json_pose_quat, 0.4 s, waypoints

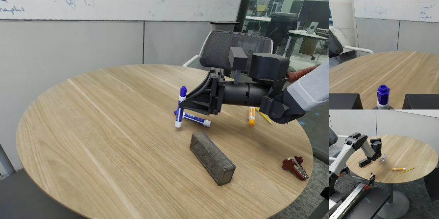R 604 106 94, 69 72 -7, 72 -69 2, 14. Camera 268 403 334, 71 -50 -51, -53 -84 8
{"arm": {"position": [0.604, 0.106, 0.094], "rotation": [0.261, -0.671, -0.295, -0.628], "gripper": 0.014}}

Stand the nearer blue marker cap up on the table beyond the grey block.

{"arm": {"position": [0.599, 0.113, 0.071], "rotation": [0.272, -0.680, -0.296, -0.613], "gripper": 0.000}}
